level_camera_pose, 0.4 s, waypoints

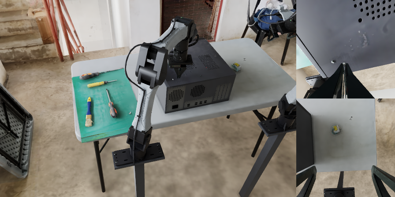R 608 604 1047, -10 90 43, 98 1 21, 98. L 135 706 897, 1 100 -1, 100 -1 1, 5. Camera 906, 0 69 72, 100 0 0
R652651512490590543598501521098 L534677474501600499600499501005

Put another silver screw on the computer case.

L535680476499600499600502501000
